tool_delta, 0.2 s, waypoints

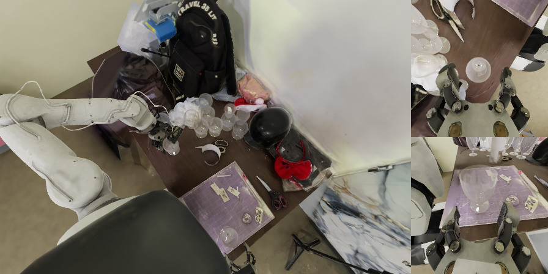R 125 937 -179, -44 25 86, 89 0 45, 88. L -162 854 265, 44 87 -24, -47 -1 -88, 93. Camera 997, 0 95 33, 100 0 0

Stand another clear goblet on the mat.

R503500461500499500501 L501498499500500500501
